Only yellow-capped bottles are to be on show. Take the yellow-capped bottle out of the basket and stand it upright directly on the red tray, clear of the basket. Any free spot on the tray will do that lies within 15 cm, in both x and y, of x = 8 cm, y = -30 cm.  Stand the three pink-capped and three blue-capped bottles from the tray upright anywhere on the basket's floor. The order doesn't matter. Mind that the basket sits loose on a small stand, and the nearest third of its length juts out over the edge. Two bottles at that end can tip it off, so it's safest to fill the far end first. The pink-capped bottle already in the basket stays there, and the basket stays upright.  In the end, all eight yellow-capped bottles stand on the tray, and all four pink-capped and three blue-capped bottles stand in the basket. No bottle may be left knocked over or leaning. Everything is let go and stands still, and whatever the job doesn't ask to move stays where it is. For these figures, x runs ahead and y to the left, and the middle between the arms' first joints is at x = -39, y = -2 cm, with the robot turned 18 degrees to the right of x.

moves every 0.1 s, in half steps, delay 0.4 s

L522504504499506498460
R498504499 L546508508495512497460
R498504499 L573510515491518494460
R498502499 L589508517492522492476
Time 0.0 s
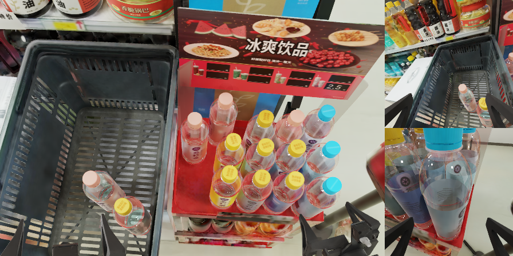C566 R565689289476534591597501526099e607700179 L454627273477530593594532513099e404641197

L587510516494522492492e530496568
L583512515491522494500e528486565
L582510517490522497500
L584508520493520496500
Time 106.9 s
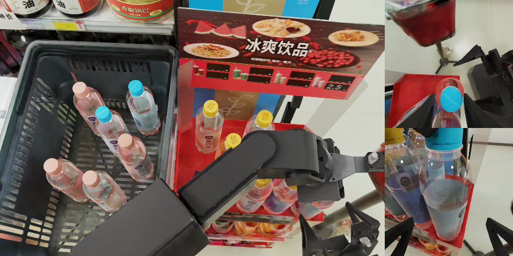C566 R565689289476534591597501526099e607700179 L563666296558582498496501400039e470623258

L499512498
L501508498498500501461
L500504500499500502461
L500500500500500500473
L500502500500500500473
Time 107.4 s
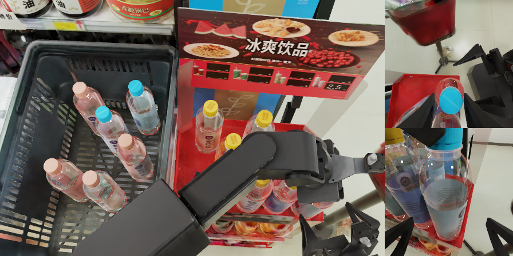C566 R565689289476534591597501526099e607700179 L563667295558582498496500400039e470624258

L498502499500500500473
L500484500
L502466499
L507456498
L509448498
L511452497503504497490
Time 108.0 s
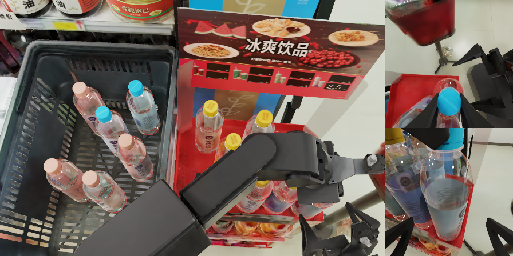C566 R565689289476534591597501526099e607700179 L563667295557582498496500400028e470624258

L514460495503504495490
L514468495503504495490
L512470495503504495490
L512470495503504495490
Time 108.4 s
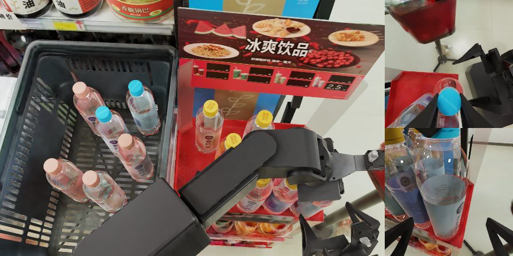C566 R565689289476534591597501526099e607700179 L562664296555583497498499400028e470623258

L512470495503504495490
L509472496
L507480496
L504492499
hold
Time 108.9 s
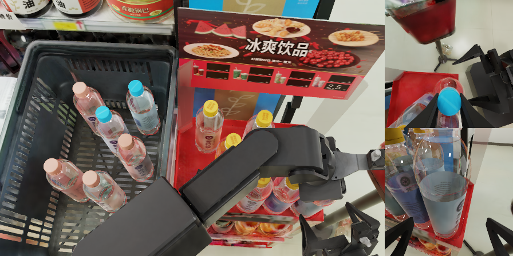C566 R565689289476534591597501526099e607700179 L563663296556583498497499400028e470621258

hold
hold
hold
L498476501
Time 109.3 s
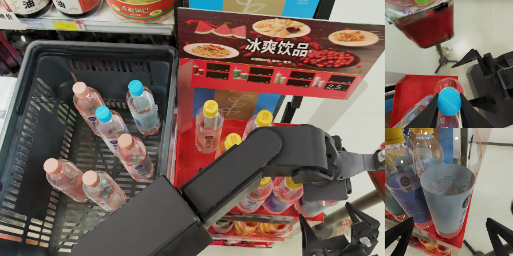C566 R565689289476534591597501526099e607700179 L564660295557582498495500400028e470620258

L498452501
L498414506
L499392504
L501386502
L502390501
L501394502
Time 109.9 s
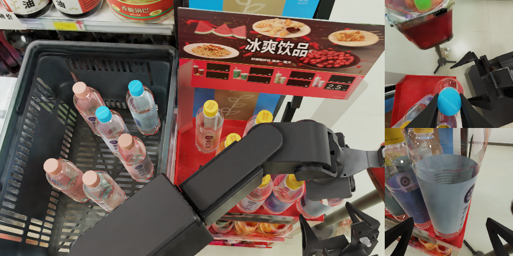C566 R565689289476534591597501526099e607700179 L563652295557582496496498400028e470615258

L500392506e511406488
L496390514e515398483
L489394520505494505490
L473412524501488502490
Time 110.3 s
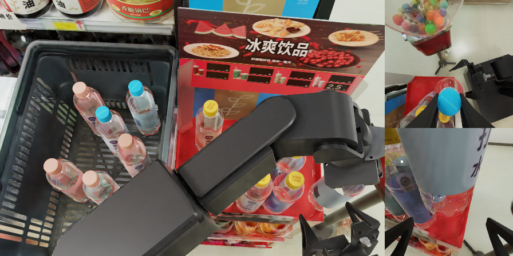C566 R565689289476534591597501526099e607700179 L564630293557582496493499400028e471601257

L462424525500484500490
L437452529500480500490e460442471
L415470540501474498490e436448467
L388498547504470507490
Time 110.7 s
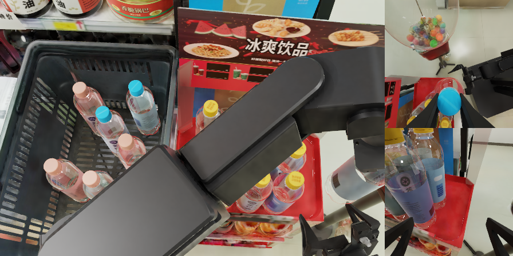C566 R565689289476534591597501526099e607700179 L564608293557582496494500400028e473585254

L395510539501472504490
L409512526499478502490
L413512523499478502490
L408512528501476502490e436488469
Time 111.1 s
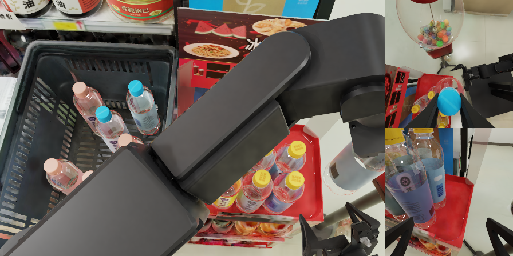C566 R565689289476534591597501526099e607700179 L554600297558581504507499400028e467577250

L403512531501476502490e438486467
L400506528501474504490
L407498525500474500490
L407502523500476500490
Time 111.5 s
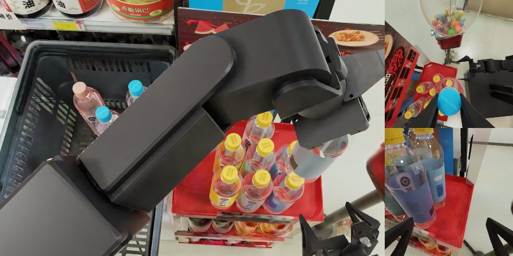C566 R565689289476534591597501526099e607700179 L540601300558581511520499402028e455576246

L407502525502476501490
L405502525501474502490
L402504526501474502490
L405502525501474502490
